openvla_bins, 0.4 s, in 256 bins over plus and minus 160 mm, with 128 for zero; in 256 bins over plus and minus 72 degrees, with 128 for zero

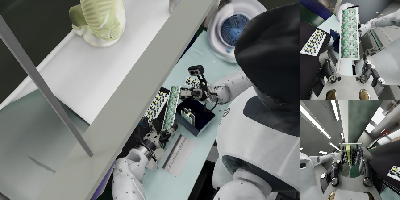R 112 -29 1060, -82 -3 -57, -57 -2 82, 44. L 68 98 1027, 59 -63 50, 68 6 -73, 84. Camera 1187, 0 -48 -88

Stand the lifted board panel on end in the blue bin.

128 125 128 128 128 128 0 126 130 126 128 128 128 186
